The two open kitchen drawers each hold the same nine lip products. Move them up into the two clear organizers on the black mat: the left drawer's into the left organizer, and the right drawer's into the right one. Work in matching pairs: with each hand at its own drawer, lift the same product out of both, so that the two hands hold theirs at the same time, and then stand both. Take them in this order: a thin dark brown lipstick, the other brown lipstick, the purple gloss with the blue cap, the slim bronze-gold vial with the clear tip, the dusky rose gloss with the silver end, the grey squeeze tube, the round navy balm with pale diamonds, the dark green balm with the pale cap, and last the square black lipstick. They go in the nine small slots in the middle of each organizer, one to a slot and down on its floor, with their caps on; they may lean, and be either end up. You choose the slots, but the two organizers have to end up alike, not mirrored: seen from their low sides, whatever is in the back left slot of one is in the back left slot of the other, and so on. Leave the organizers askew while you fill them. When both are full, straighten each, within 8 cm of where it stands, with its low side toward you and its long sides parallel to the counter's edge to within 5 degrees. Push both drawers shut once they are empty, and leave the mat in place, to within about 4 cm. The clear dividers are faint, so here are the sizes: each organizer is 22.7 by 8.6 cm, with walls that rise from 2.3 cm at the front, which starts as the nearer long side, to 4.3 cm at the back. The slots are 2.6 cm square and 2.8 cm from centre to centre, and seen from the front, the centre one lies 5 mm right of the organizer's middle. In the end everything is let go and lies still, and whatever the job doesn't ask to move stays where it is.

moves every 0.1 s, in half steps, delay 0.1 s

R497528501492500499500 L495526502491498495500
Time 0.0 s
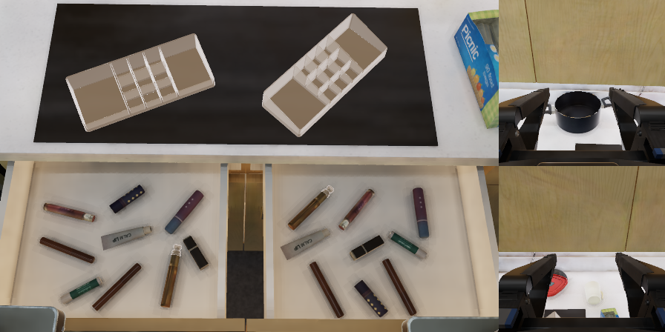C567 R575580332503492600600496497067 L426584332497495600600500503066

R493554502484498498500 L489556502483496487500
R490574505475496497500 L483578504477494483500
R488584504474494496500 L481588504474492484500
R490586505472496496500 L479588505473490486500
R490586503472496496500 L480588503472490483500
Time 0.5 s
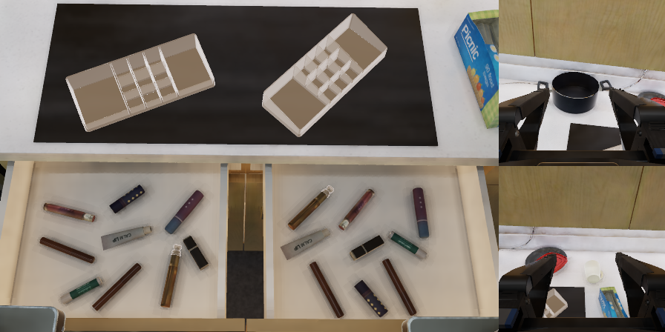C567 R574593332502506600600492499067 L424596332495508600599491506066

R489586502471496497500 L480590501471490480500
R487582501473496498500 L480586501473490481500
R487584499473496498500 L481588499472490483500
R488586498473494498500 L481586499473490486500
R491582496473496498500 L484582496475490486500
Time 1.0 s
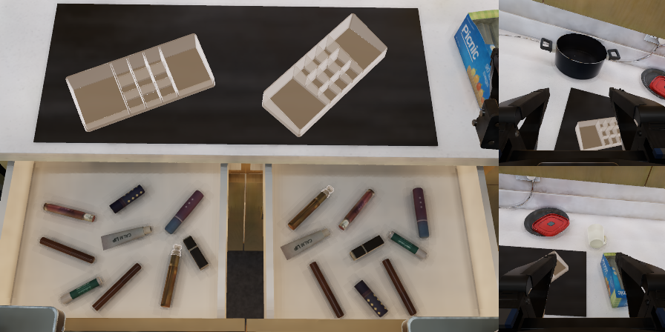C567 R573612333500528596599489503067 L421615333492528596597479515066

R491578496474496496500 L482582495474488484500
R491580495474496496500 L486582492474488484500
R490572494475496497500 L486574492476488484500
R493548495485496499500 L489550496485492490500
R493538495487496499500 L490542494486492491500
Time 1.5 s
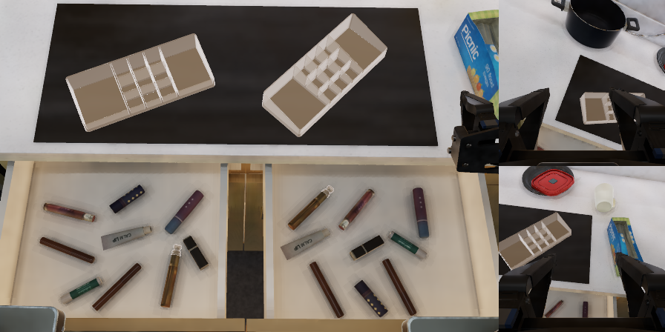C567 R571629332499547588599487508067 L419631332490546588592471526066

R495534496490498498500 L491538495488494493500
R498536493488500498500 L492538493488494493500
R496528494491500501500 L492532493490494494500
R495524496493498502500 L491526495493494497500
R494518498496498500500 L493522495493496497500
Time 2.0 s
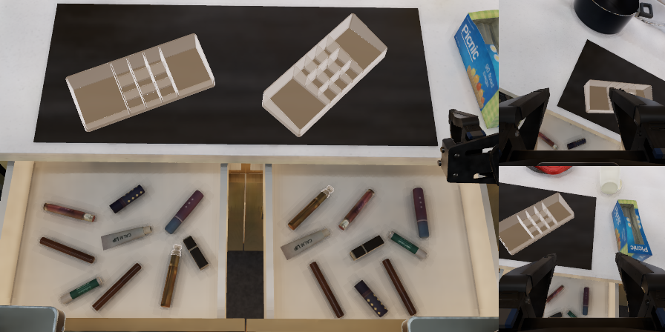C567 R571637331498554584598487511067 L419639331490554584589468532066

R497516497496498500500 L495520496494496498500
R497514497496500500500 L495518496494498498500
R497514497496500500500 L495518496494496498500
R497514497 L496516494494496498500
R496506499 L495508496
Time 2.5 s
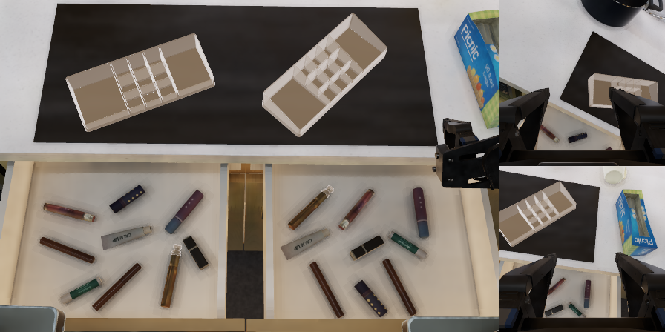C567 R571641330498558581598487512067 L418643331489558581588467535066

L496502499
hold
R496498500
R496498500
hold
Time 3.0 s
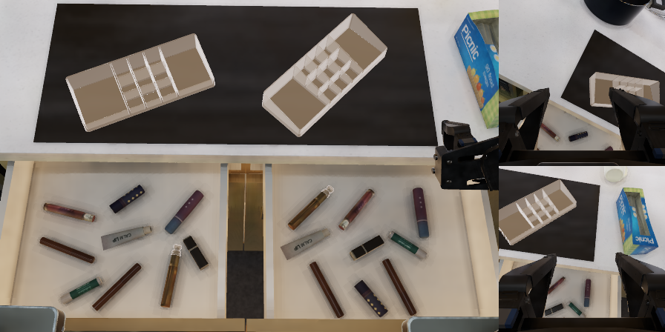C567 R570642330498559581598487512067 L418644331489558580588468536066

hold
hold
hold
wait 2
R498524493488498498500 L500526494492496493500
R497550486480496497500 L501548487483492487500
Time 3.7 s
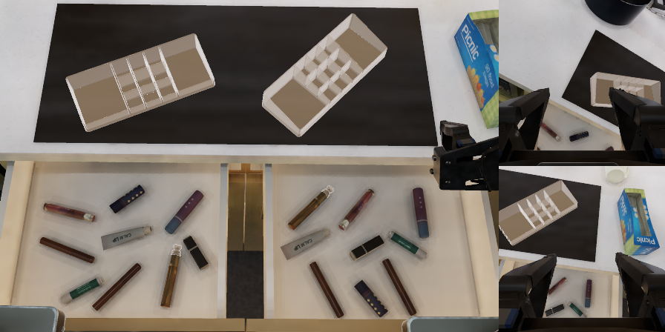C567 R570643330497559581598487513067 L418644330489559580587467536066

R497572480472494496479 L498570482478490485479
R495578479470494495479 L499576480476488484479
R499566480474496494488 L498566482479488488488
R497566480476494495500 L501564481479488488500
R497570480476494495500 L502568484480488486500
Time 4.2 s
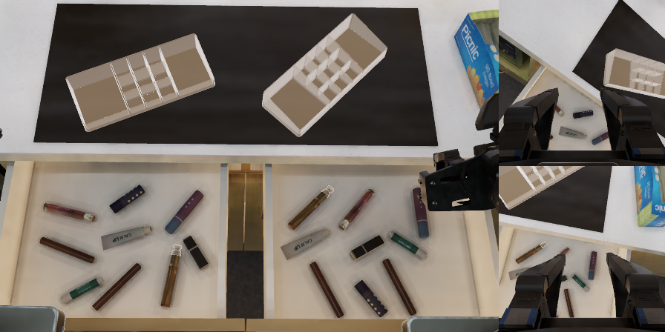C567 R569658325497574567598488518046 L418659326490573567580466549046

R498564482478494496500 L502560488482488487500
R496564483478494496500 L501562487482488487500
R496570481475494497500 L501568485480486486500
R497568480475494497500 L501564487481486488500
R497568480477494498500 L505566487483488489500
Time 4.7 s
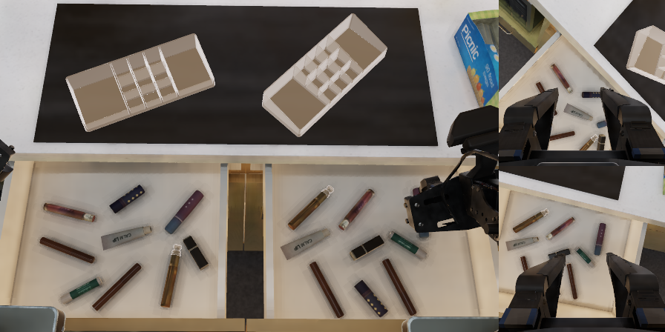C567 R569673319497585553597489523046 L418673321492584554571467562046

R499572476475494497500 L505568487483486489500
R498572478476494495500 L505568487483486489500
R498574478478492496500 L506570485481486488500
R499576476477492498500 L508572486481486488500
R499576476477492498500 L506574483481486488500
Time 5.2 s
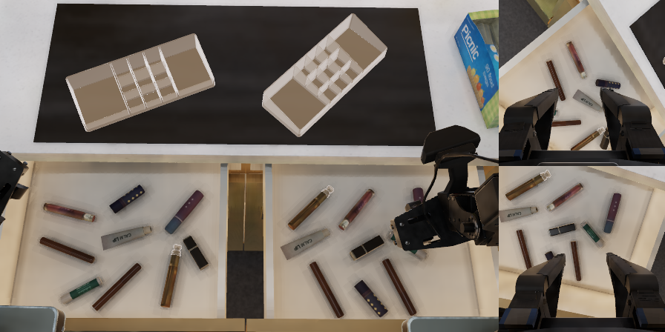C567 R568691313497594534595492529046 L419691316495593538560472575046

R499576474475494497500 L508574486483486489500
R500576477477494498500 L507576488482486491500
R499576474475492497500 L507574488482486491500
R500576478477492498500 L505572491482486491500
R500568483479492498500 L507566494484486492500
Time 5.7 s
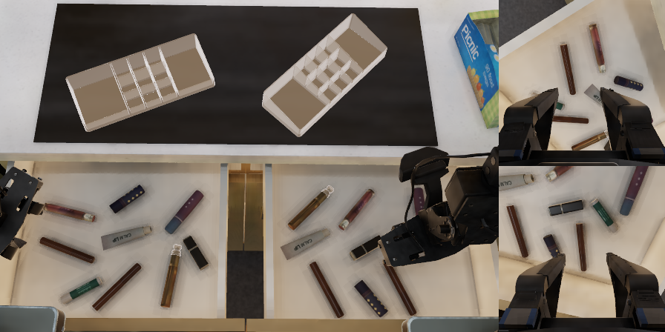C567 R568709307498599516594496533046 L421708312500597523548480585046

R499558485483494500500 L505556498488490493500
R500546489485494499500 L503544499491490495500
R501532492490494498500 L503530499493494497500
R502526494492496499500 L502524501494494498500
R500522496492496499500 L501522503494494498500
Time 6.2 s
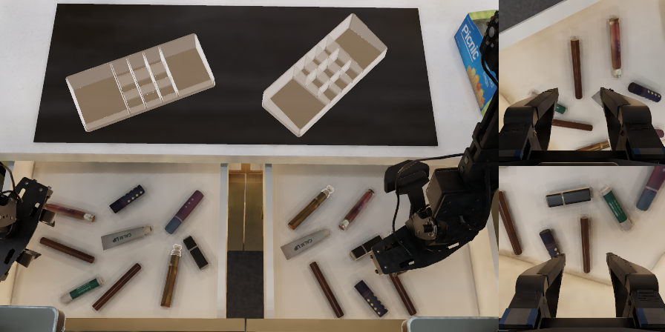C567 R568721304499600505593499537046 L422720311503599514541486590046

R500518500494496500500 L500518504494496498500
R501514498494496500500 L500514504496496499500
R501514498494496500500 L501512503
R501514498494496500500 L501512503496496499500
R501512498496496500500 L500512506
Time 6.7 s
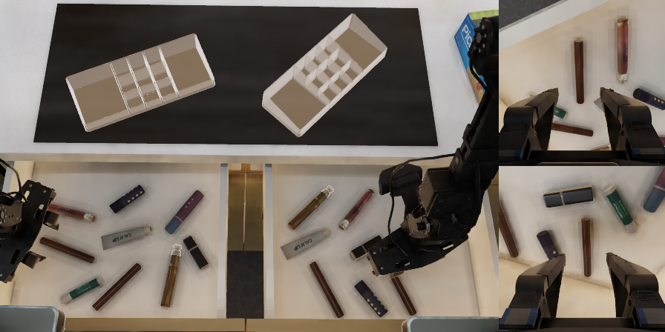C567 R568726304499600501593501537046 L422724311504599510538489592046

R501508498 L500506504
hold
L500496504
R501496498 L500496504
R501496498 L499496504
